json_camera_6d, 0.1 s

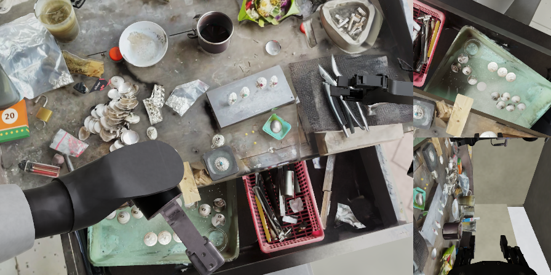R 233 -85 876, -99 -10 3, 0 -25 -97, 40. L -88 95 929, -4 16 99, -78 61 -12, 29. Camera 1116, 0 -24 -97
{"right": {"position": [0.233, -0.085, 0.876], "rotation": [-0.102, 0.964, -0.245, -0.001, -0.247, -0.969], "gripper": 0.040}, "left": {"position": [-0.088, 0.095, 0.929], "rotation": [0.622, 0.776, -0.100, -0.782, 0.611, -0.124], "gripper": 0.029}}

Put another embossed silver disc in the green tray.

{"right": {"position": [0.233, -0.086, 0.876], "rotation": [-0.102, 0.964, -0.245, -0.002, -0.247, -0.969], "gripper": 0.040}, "left": {"position": [-0.106, 0.120, 0.922], "rotation": [0.540, 0.836, -0.097, -0.841, 0.531, -0.103], "gripper": 0.000}}
